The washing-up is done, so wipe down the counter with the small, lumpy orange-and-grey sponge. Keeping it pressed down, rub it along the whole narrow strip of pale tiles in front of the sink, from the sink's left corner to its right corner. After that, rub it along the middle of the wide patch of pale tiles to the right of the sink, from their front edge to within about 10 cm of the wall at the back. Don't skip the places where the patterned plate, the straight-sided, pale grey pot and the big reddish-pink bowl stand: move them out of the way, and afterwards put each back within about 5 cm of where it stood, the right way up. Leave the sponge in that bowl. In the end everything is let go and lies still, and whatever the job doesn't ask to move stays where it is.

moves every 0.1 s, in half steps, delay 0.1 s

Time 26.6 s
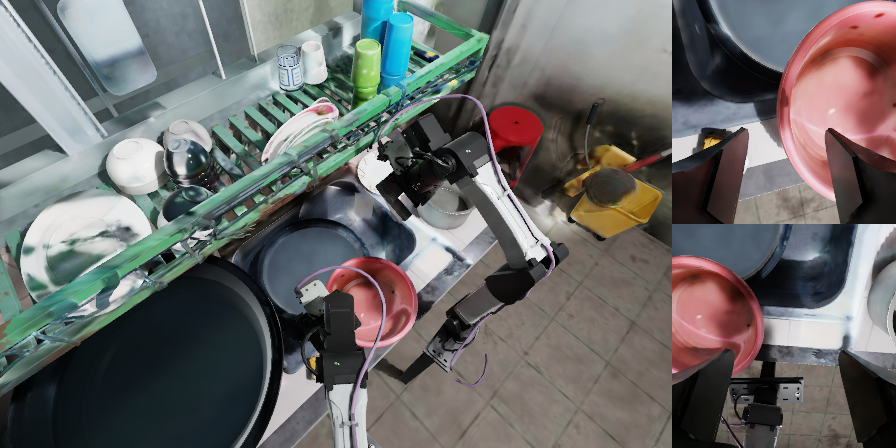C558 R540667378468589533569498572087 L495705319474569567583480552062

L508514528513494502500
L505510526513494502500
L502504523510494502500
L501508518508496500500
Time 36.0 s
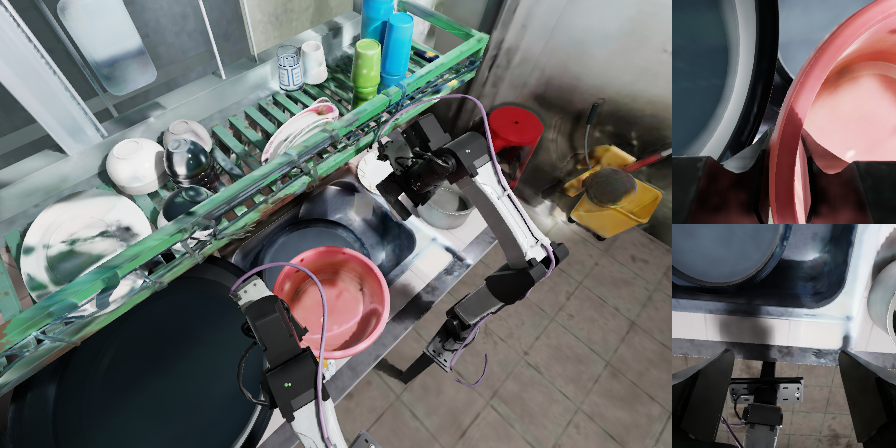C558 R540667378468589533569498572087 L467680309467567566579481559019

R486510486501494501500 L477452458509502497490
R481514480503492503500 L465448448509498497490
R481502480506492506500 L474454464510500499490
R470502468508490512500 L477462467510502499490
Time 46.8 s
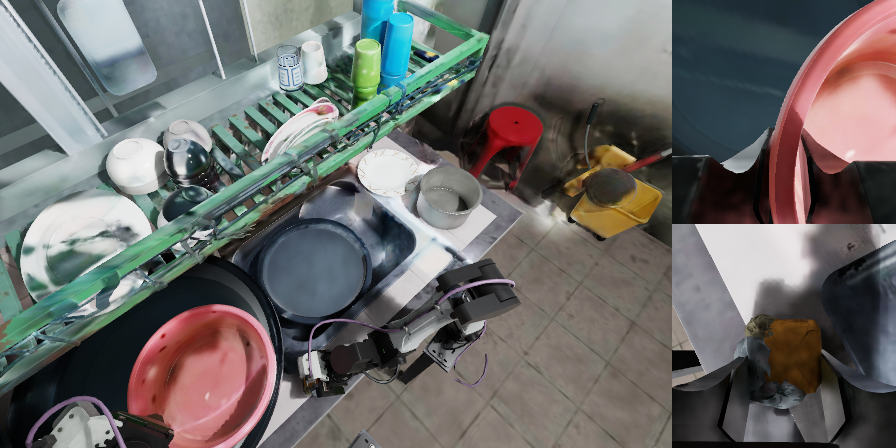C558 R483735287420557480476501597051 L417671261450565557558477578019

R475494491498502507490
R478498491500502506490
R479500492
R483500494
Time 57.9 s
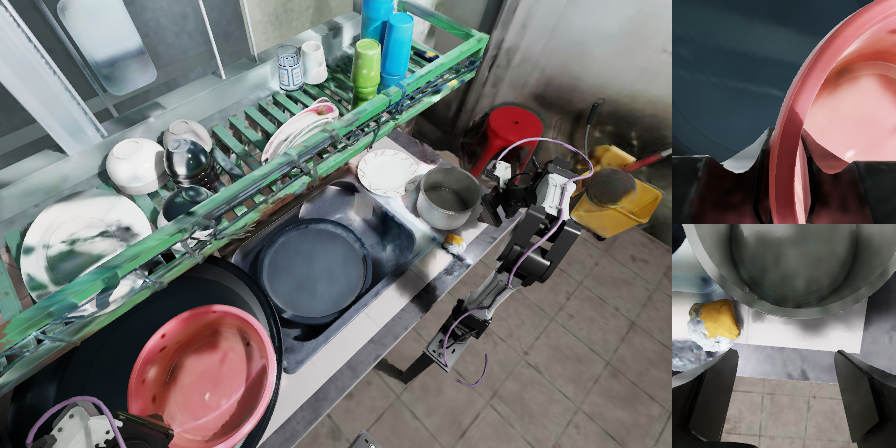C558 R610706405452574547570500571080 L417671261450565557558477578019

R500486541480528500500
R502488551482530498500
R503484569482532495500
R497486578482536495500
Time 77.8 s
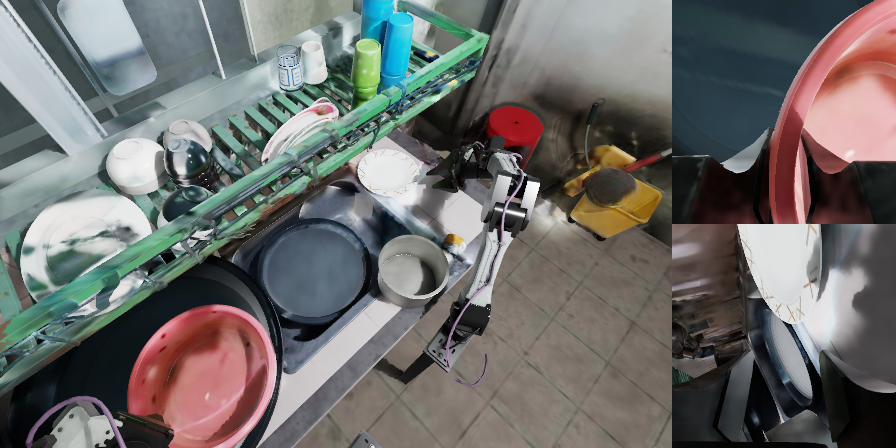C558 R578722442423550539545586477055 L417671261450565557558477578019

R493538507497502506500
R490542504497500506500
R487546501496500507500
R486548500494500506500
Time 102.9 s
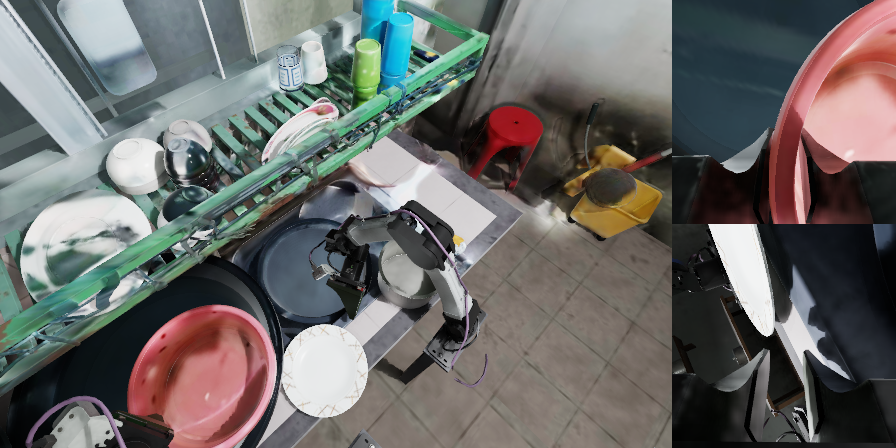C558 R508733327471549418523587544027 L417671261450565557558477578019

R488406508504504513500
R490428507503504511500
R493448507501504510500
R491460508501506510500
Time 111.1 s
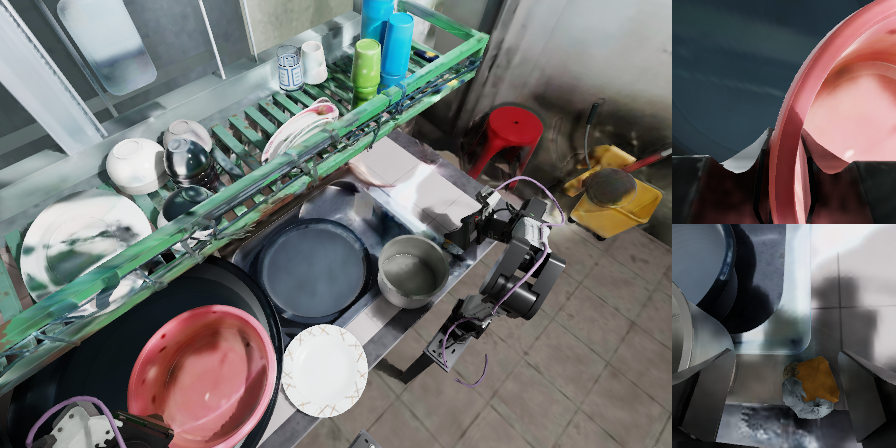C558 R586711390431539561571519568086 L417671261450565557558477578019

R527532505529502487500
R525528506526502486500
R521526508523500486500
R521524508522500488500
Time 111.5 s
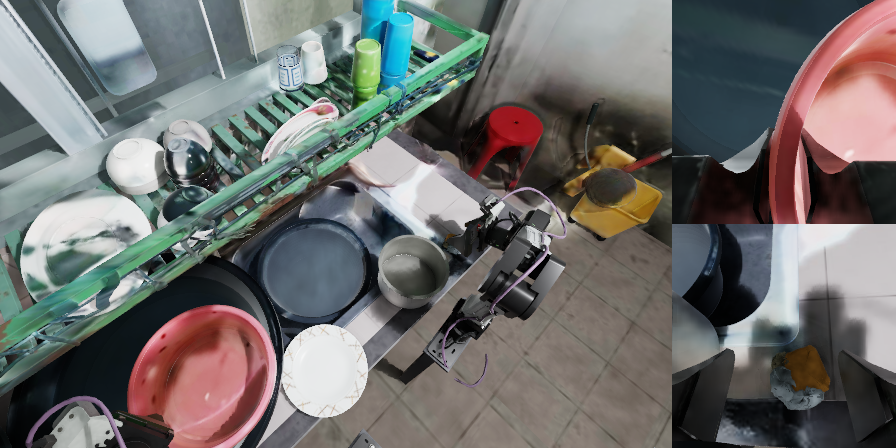C558 R589715389434536566574513567086 L417671261450565557558477578019

R514520509517498489500
R511524509514498492500
R508528509512498492500
R507534507510498493500
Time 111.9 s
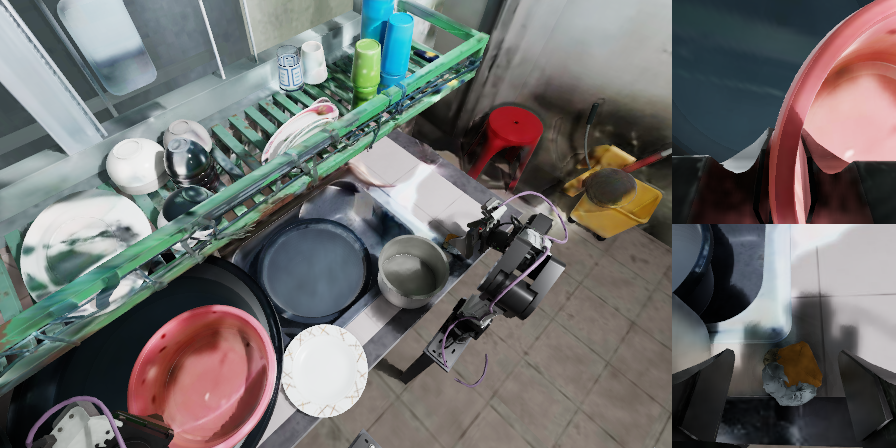C558 R591716389435534568574508566086 L417671261450565557558477578019

R507534507510498493500
R508528509510498493500
R507522510510498493500
R507518510510498493500
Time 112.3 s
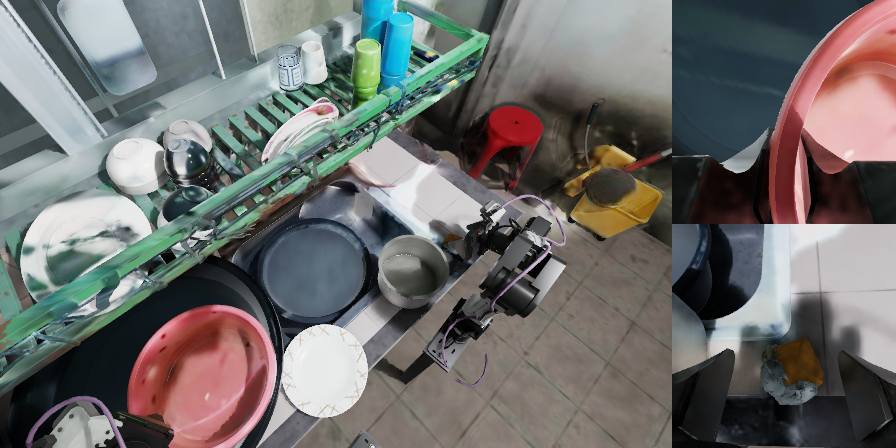C558 R591718388435534569574508566086 L417671261450565557558477578019

R505518509509498495500
R504520507509498495500
R504520507506498494500
R503520506506498494500
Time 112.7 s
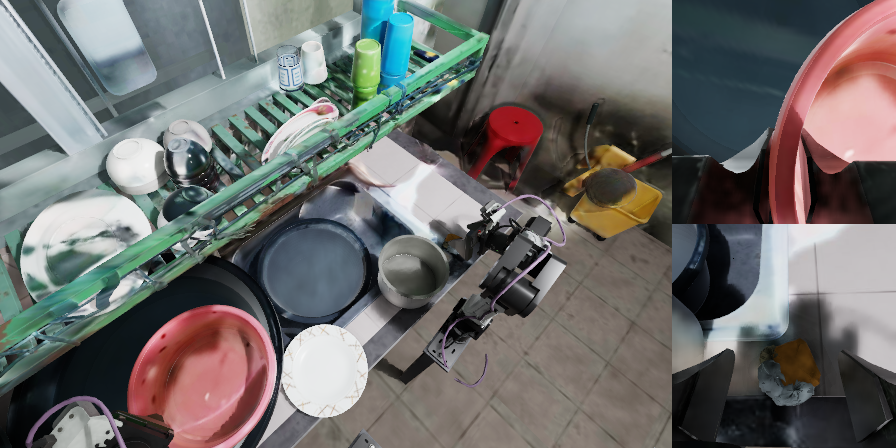C558 R591718389436533569574507566086 L417671261450565557558477578019

R504520507506498494500
R504520507506498494500
R504520507506498494500
R504518507506498494500
R504518507506498494500
R503516506506498494500
R504514507507498493500
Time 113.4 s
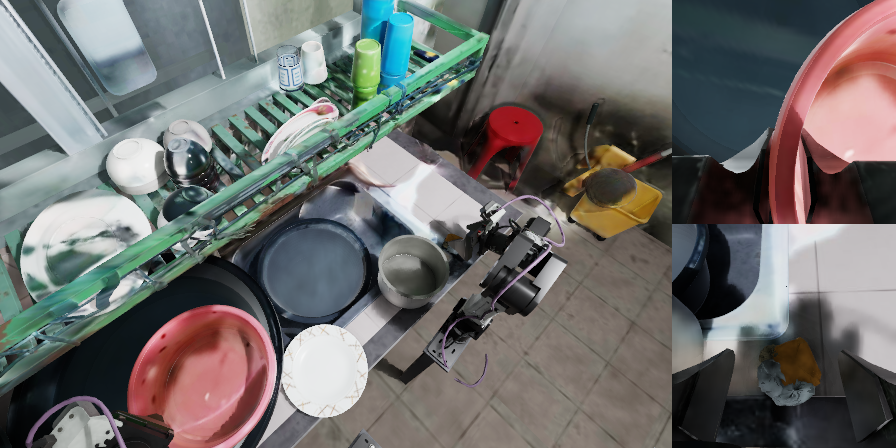C558 R592718389436533569574507566086 L417671261450565557558477578019

R503514506507498493500
R503512506506498494500
R503512506506498494500
R504510507506498494500
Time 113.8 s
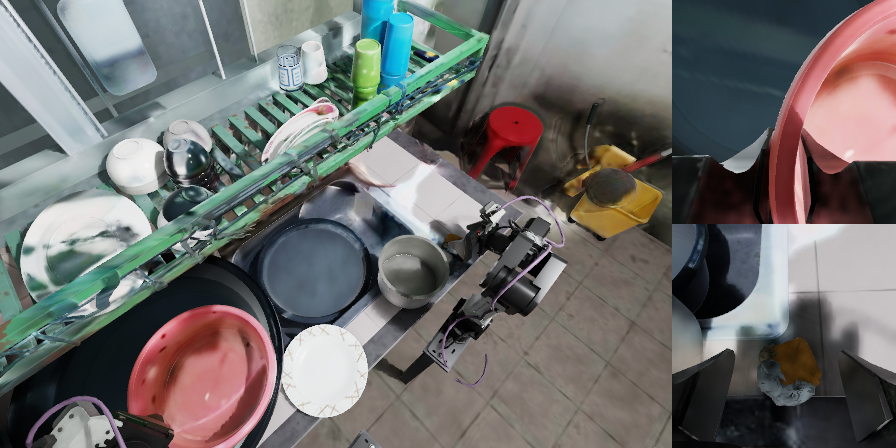C558 R591719389436533569574507566086 L417671261450565557558477578019

R504510507506498494500
R504510507506498494500
R504510507506498494500
R504510507506498494500
R503510506506498494500
R503508503504498496500
R501504501
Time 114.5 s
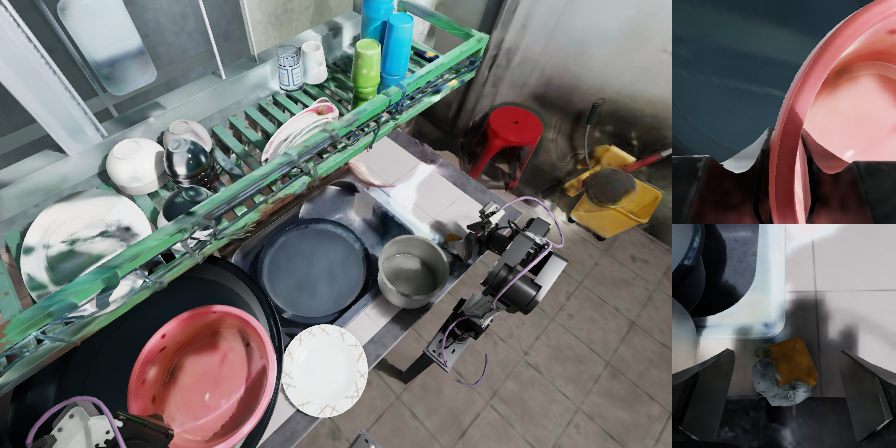C558 R592720389436533569574505567086 L417671261450565557558477578019

hold
hold
hold
R500512500
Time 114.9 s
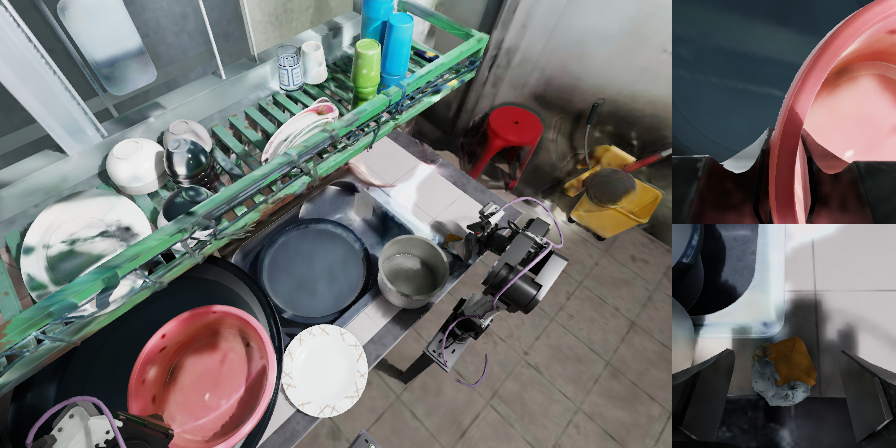C558 R592720389436533569574504567086 L417671261450565557558477578019

R499524499
R497538497
R497542500
R500530503
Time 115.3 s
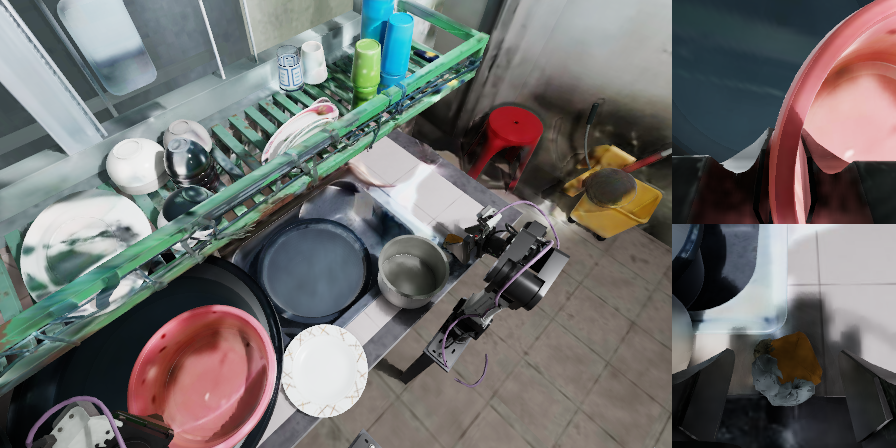C558 R591724389435533569574505567086 L417671261450565557558477578019

R503524506
R504522507
R501524504
R500518503
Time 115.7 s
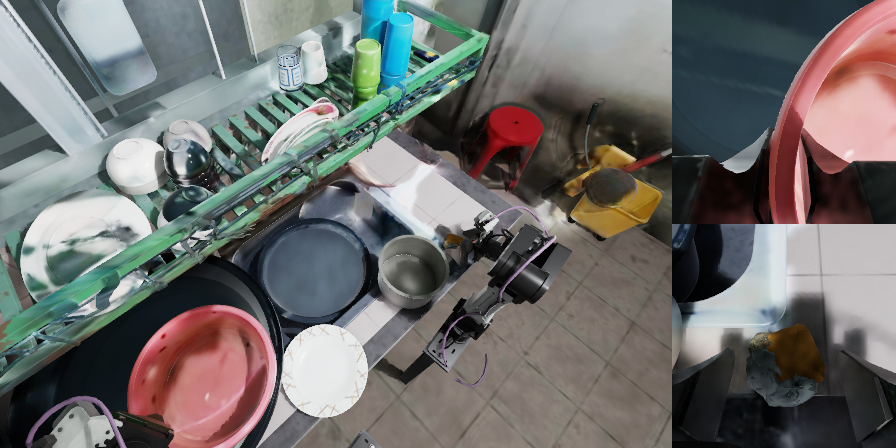C558 R592729389436533569574504567086 L417671261450565557558477578019

R500514503
R500514503
R499518501
R497518500
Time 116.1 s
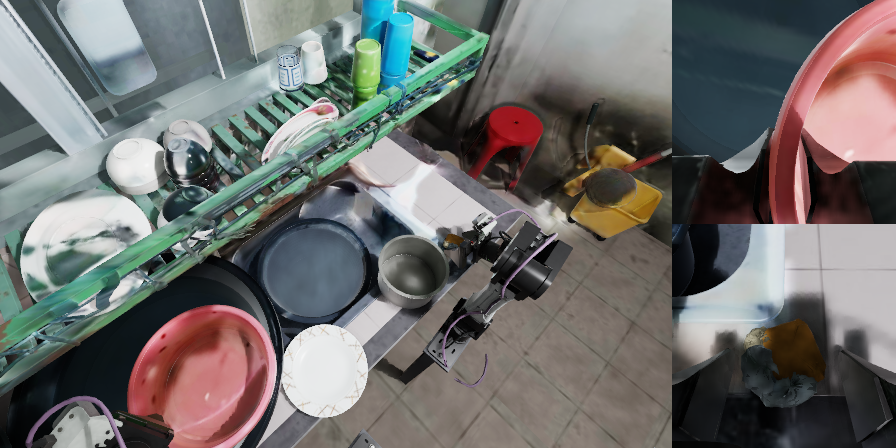C558 R592731389436533569574502567086 L417671261450565557558477578019

R499510501
R500502503
hold
hold
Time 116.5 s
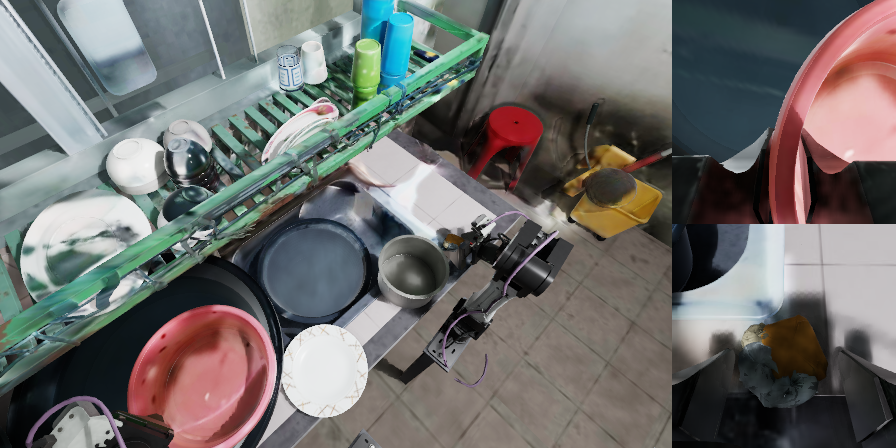C558 R592733389436533569574502567086 L417671261450565557558477578019

hold
hold
R499500501499502501460
R499500501499502501460
R499500501499500501460
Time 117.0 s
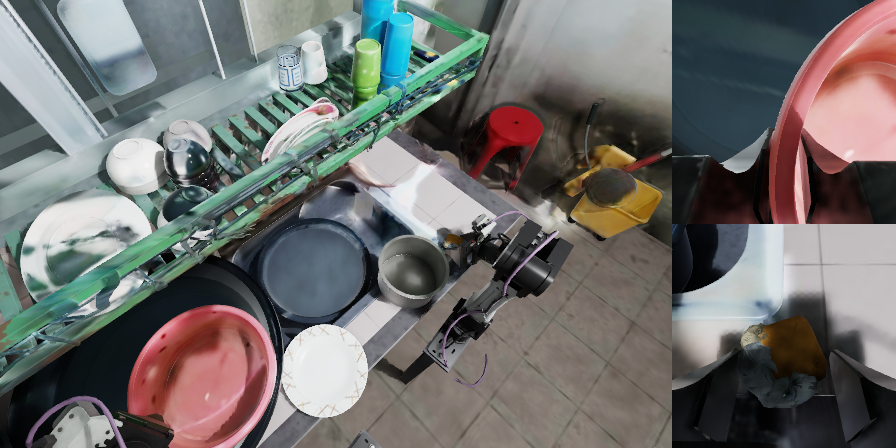C558 R592733389436533570574503567062 L417671261450565557558477578019

R499502499499500499460
R497502497497500500460
R497502497497500500460
R499512493493502498460
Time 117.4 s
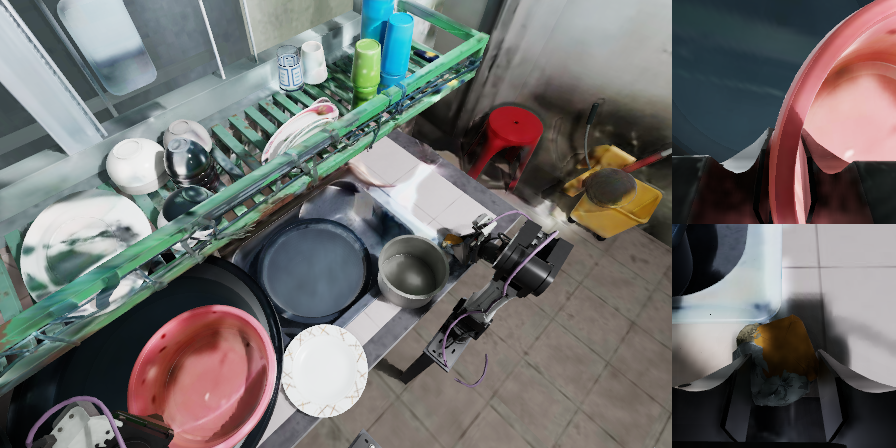C558 R592732390436532570574503567048 L417671261450565557558477578019

R499522487486502497490
R517522498487506493490
R535524508490510487490
R562524521492516486490
R587526533490524484490
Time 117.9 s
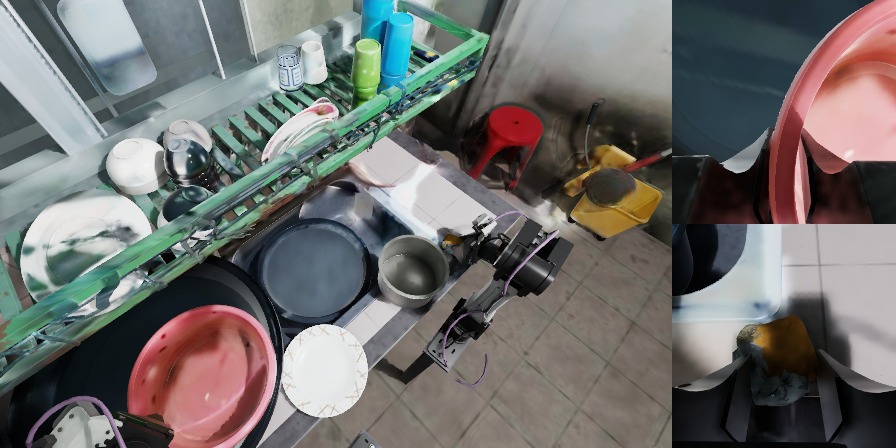C558 R592733390436532570575505566048 L417671261450565557558477578019

R594526535492524480490
R609526542492526474490
R616528544491528473490
R616530544489530474490
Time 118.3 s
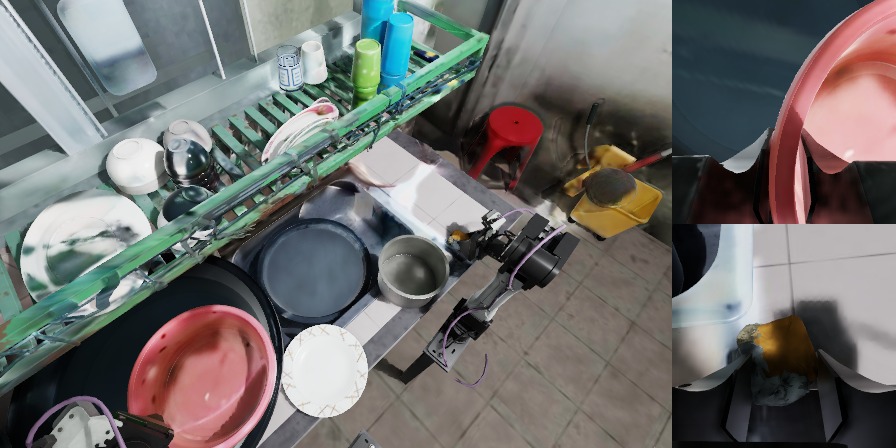C558 R599733394439530574579509561048 L417671261450565557558477578019

R612530540489530474490
R584530536489524480490
R559526535489520486490
R529528533488516490490
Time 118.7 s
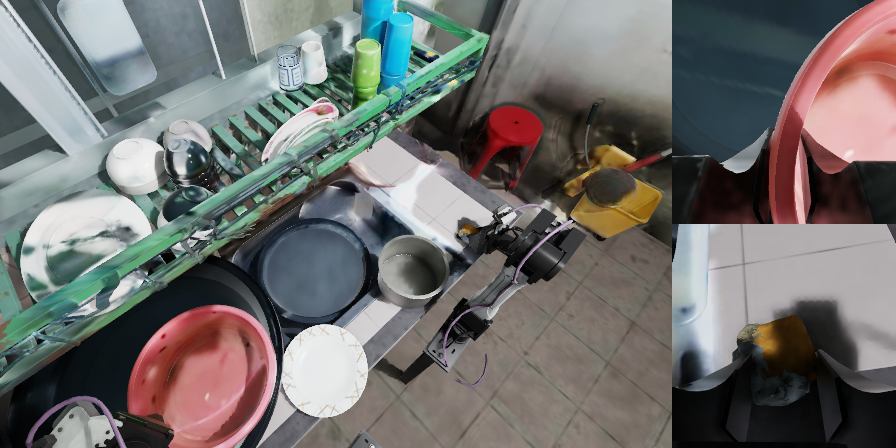C558 R608733400445530578583510555048 L417671261450565557558477578019

R508528531486514494490
R489530541486512491490
R472532546486510491490
R456536553485512493490
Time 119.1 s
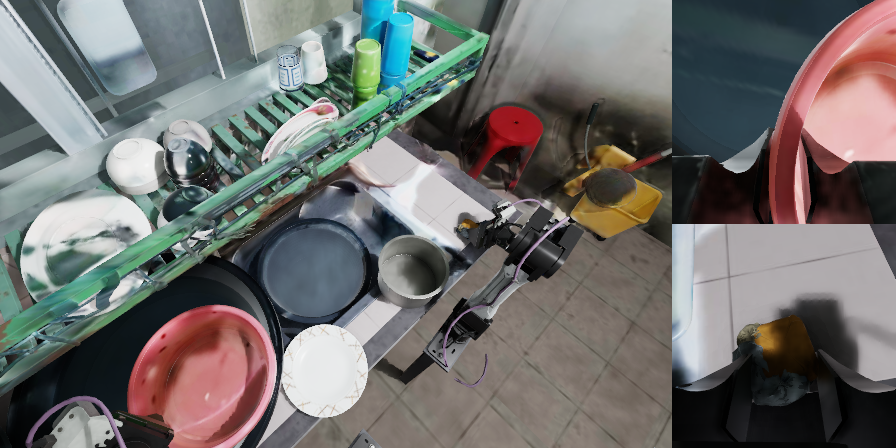C558 R607733405446531578584510554048 L417671261450565557558477578019

R453538555483516494490
R465538544483518497490
R466540546482522495490
R465542550482526495490
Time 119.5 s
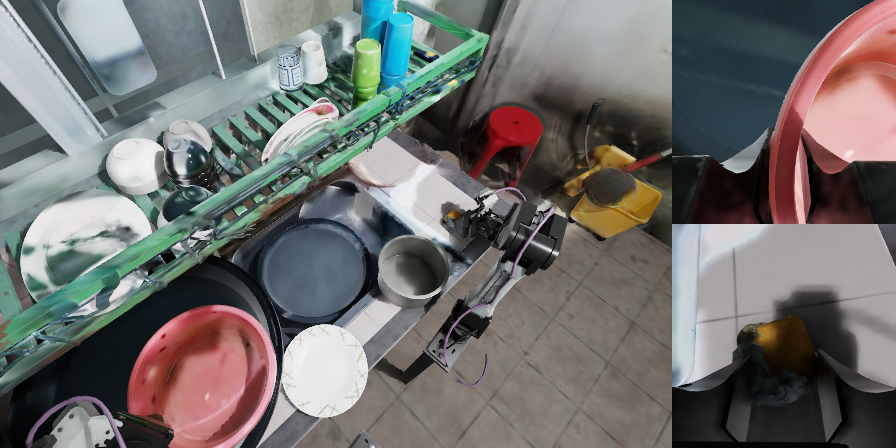C558 R598733414445532577583509555048 L417671261450565557558477578019

R466542546482526495490
R463546549482528495490
R466548551479530495490
R472548549480530494490
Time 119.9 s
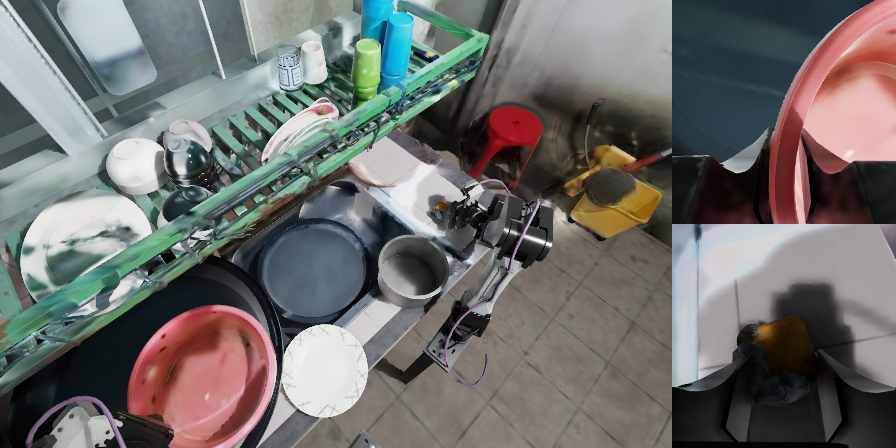C558 R589733422448533579585509552048 L417671261450565557558477578019

R469552552479532492490
R470556553478534491490
R475556546478532491490
R475560546476532492490
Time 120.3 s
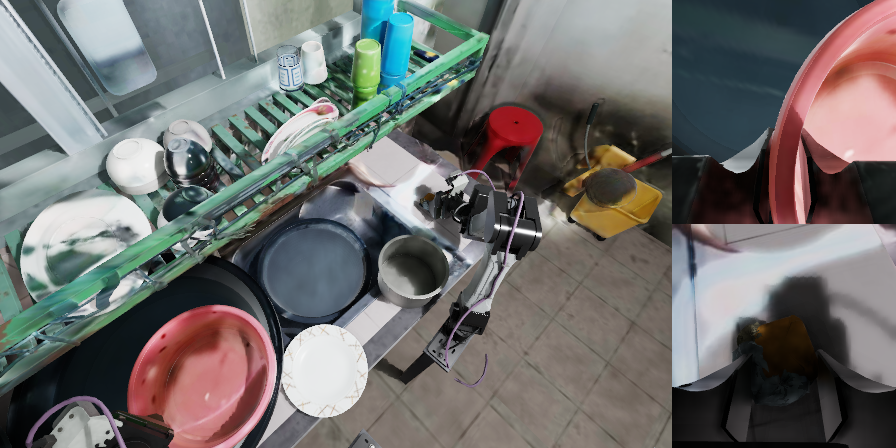C558 R579733432452533581587509548048 L417671261450565557558477578019

R473564545476532492490
R478564540476528492490
R473566542476526490490
R471568542476526490490
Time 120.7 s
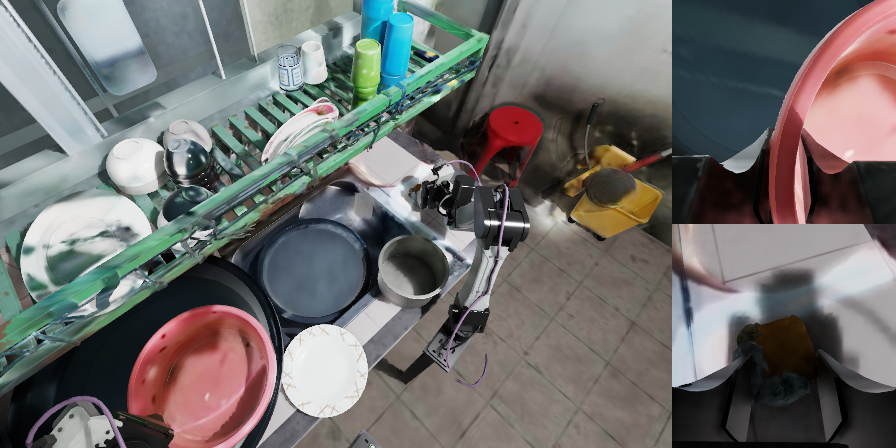C558 R572733441458534584590508542048 L417671261450565557558477578019

R475568538476524490490
R471570536473522489490
R469574537472520491490
R474574530472516491490
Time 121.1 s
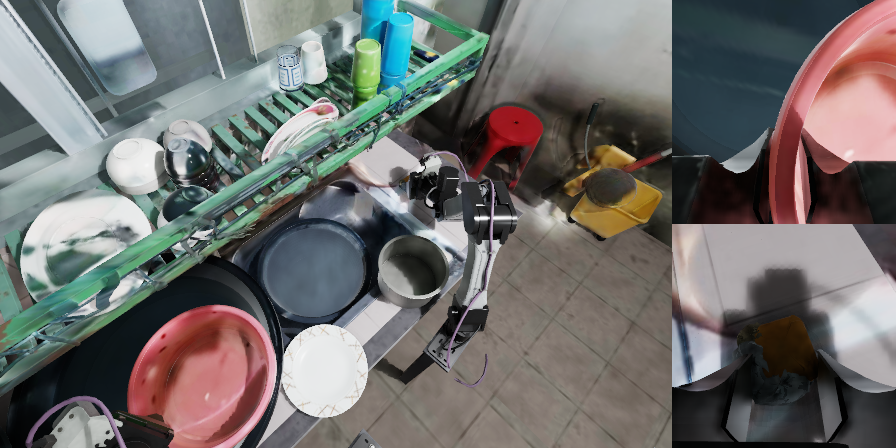C558 R564733451462533586592506539048 L417671261450565557558477578019

R470578532473514489490
R467580532473514489490
R468580528473514489490
R465582527472514488490
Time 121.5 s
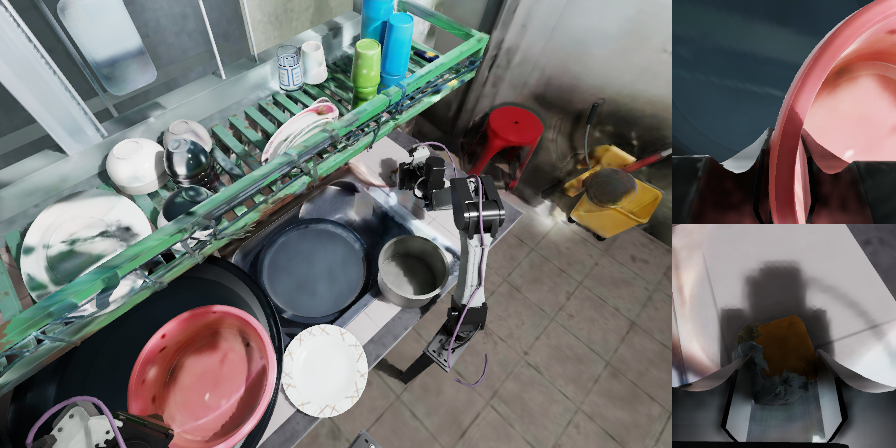C558 R556733461463533587593506537048 L417671261450565557558477578019

R464586529471512489490
R468586525471512489490
R464590523471512487490
R461594526471512487490
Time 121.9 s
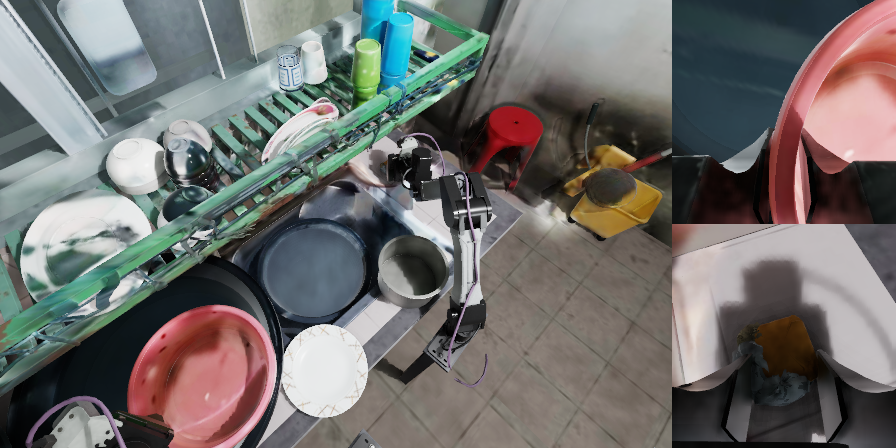C558 R548733470463534587593506537048 L417671261450565557558477578019

R466592522471512487490
R467596523471512487490
R468598528471514487490
R483596517471512487490
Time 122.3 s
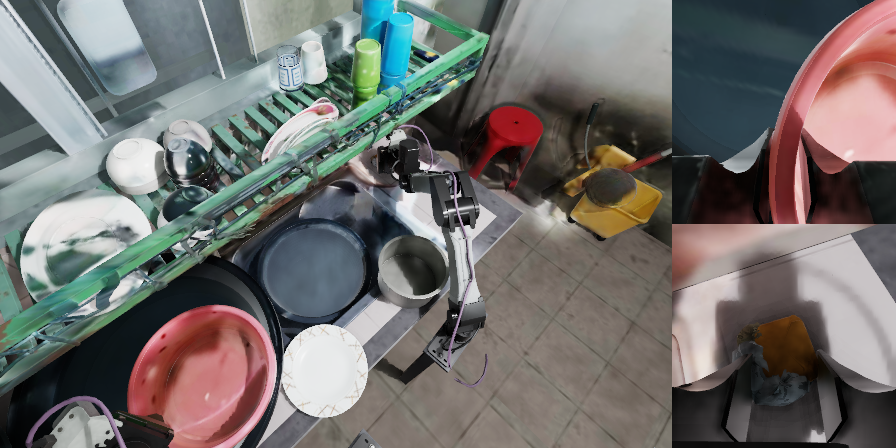C558 R540733479464534587593506536048 L417671261450565557558477578019

R491584508476512487490
R501570504479514487490
R505548509488514490490
R510528510495514491490
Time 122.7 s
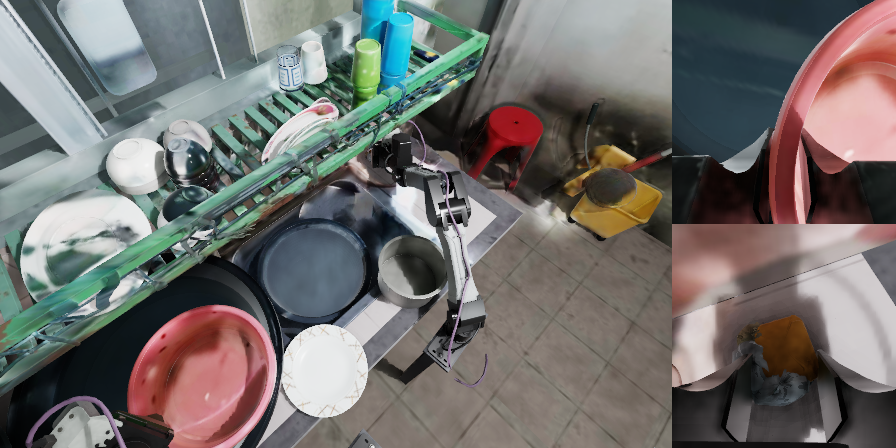C558 R535733485465535587593506536048 L417671261450565557558477578019

R514510506499514493490
R515492505503514494490
R516474493503514494490
R519458482504514496490
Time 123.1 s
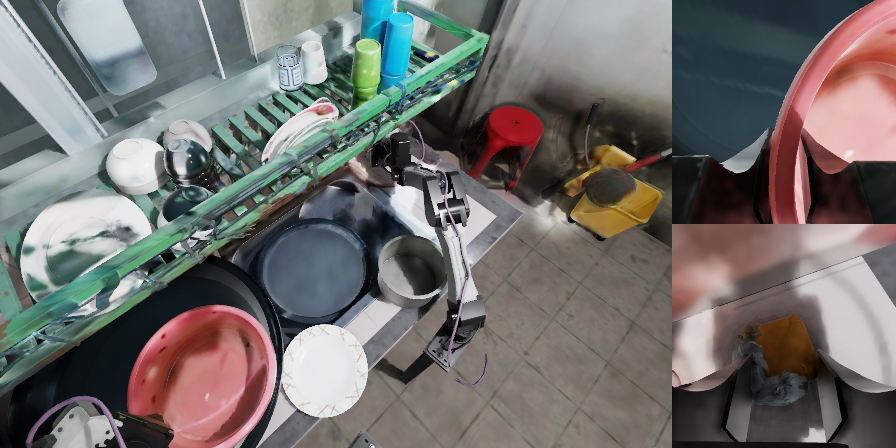C558 R535733485465535587594506535048 L417671261450565557558477578019

R521438464504514496490
R521420452504512496490
R518398447507512496490
R517376445511512497490
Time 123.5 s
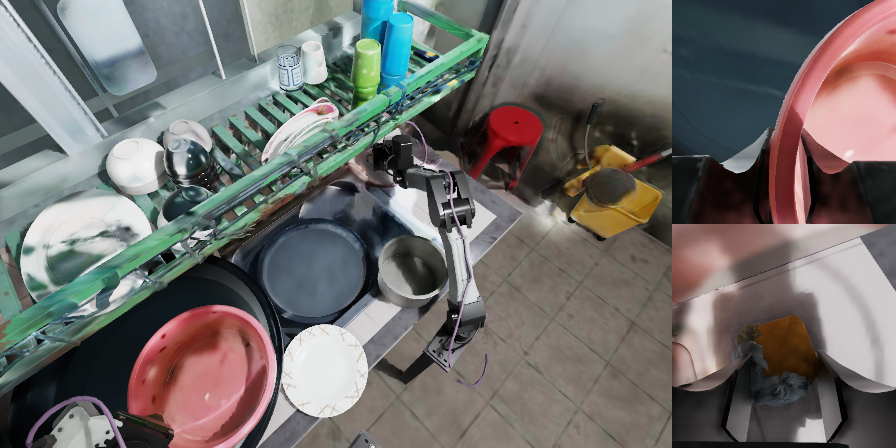C558 R537731478467539586594506534048 L417671261450565557558477578019

R516354444516512499490
R517342442518512499490
R517352451517512500490
R519374457516512499490
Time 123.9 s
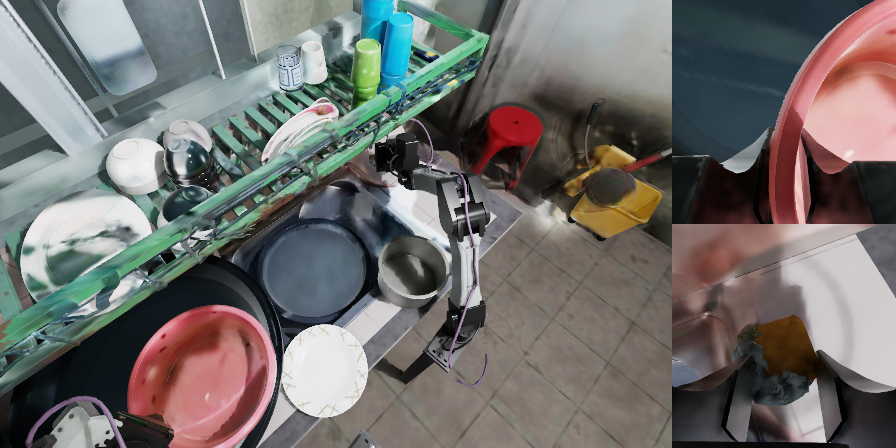C558 R538718466467540586594505534048 L417671261450565557558477578019

R518420475513512499490
R517462489509512497490
R514482500507512499490
R513484505509512497490
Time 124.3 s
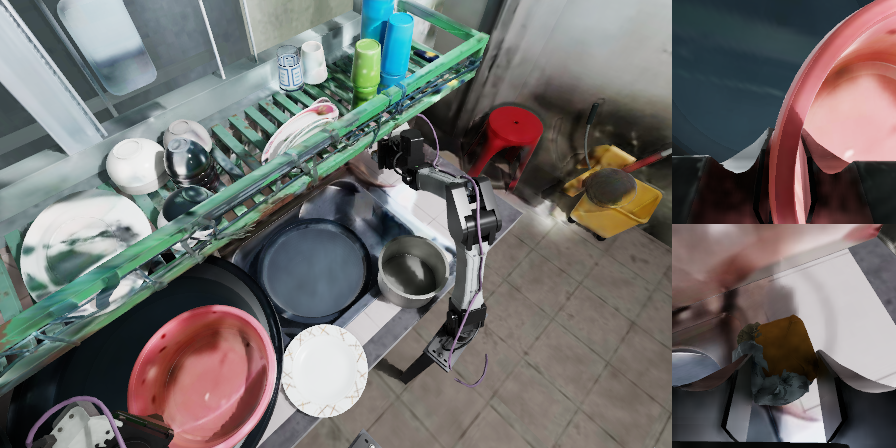C558 R538710462467538586594505534048 L417671261450565557558477578019

R513484507510512499490
R511484509511512500490
R511484512513510499490
R508476514514510500490
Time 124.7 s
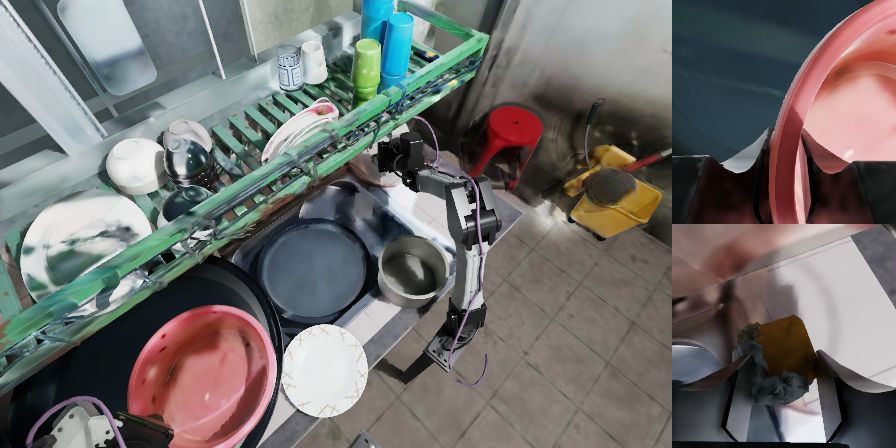C558 R539713460467540586594505534048 L417671261450565557558477578019

R507470519517510500490
R508468520517510500490
R507468519517510500490
R507470519516510499490
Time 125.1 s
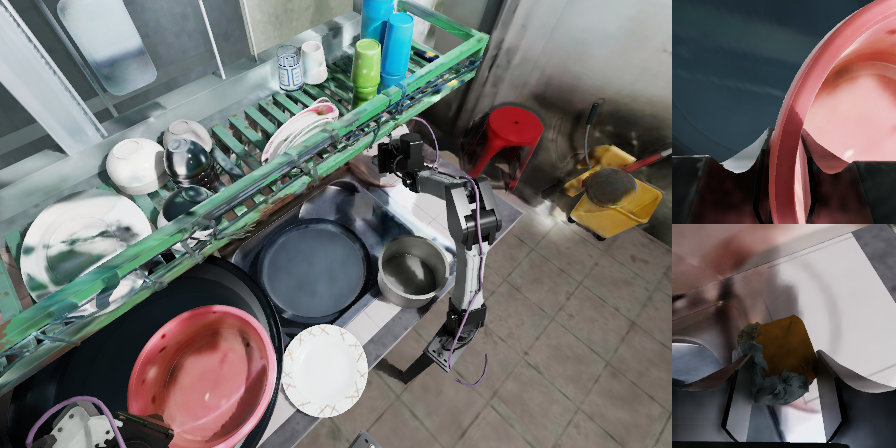C558 R539714460467540586594505534048 L417671261450565557558477578019

R508470517516510499490
R508470517514510500490
R508470517514510500490
R507470519516510499490
R508470517516510499490
R508470517516510499490
R507470519514510500490
R507470519514510500490
R504474499514506500506 L507502504500504500490
R502478482514502500500 L514502509500508500490
R497482453514494500500 L524504513500514500490
